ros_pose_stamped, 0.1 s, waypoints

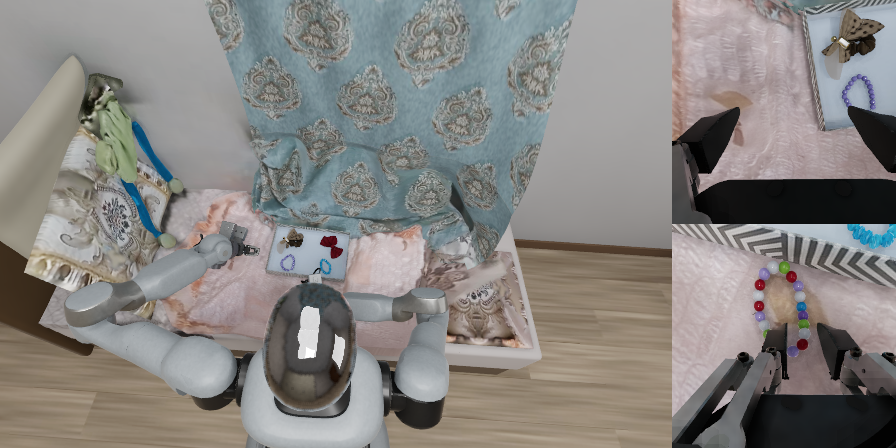R 433 56 7, 47 11 -88, 22 -97 0, 28. L 533 323 167, 51 -10 -86, -19 -98 0, 94. Camera -117 -31 1390, 54 1 -84, 6 -100 3
right_pose: {position: {x: 0.4329, y: 0.0558, z: 0.0074}, orientation: {x: -0.963, y: -0.108, z: -0.246, w: 0.030}}
right_gripper: {position: 0.0283}
left_pose: {position: {x: 0.5334, y: 0.3232, z: 0.1666}, orientation: {x: 0.959, y: -0.091, z: 0.266, w: 0.027}}
left_gripper: {position: 0.0945}

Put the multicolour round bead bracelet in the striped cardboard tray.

right_pose: {position: {x: 0.4333, y: 0.0544, z: 0.0041}, orientation: {x: -0.963, y: -0.107, z: -0.244, w: 0.029}}
right_gripper: {position: 0.0000}
left_pose: {position: {x: 0.5336, y: 0.3235, z: 0.1666}, orientation: {x: 0.959, y: -0.092, z: 0.266, w: 0.026}}
left_gripper: {position: 0.0948}
